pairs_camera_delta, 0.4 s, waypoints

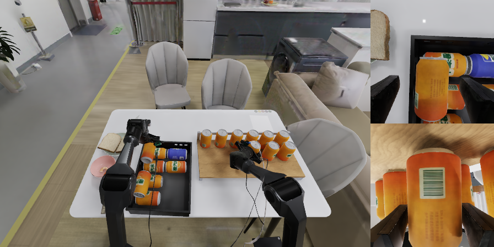R 367 136 946, 64 -13 76, -66 -60 46, 66. L -203 105 924, 0 44 90, 100 4 -2, 83. Camera 895, 1 -70 -71

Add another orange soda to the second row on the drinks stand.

R: position x=+14 y=-8 z=-1 rotation rx=+1.5 ry=+5.8 rz=-5.7 grip=-41
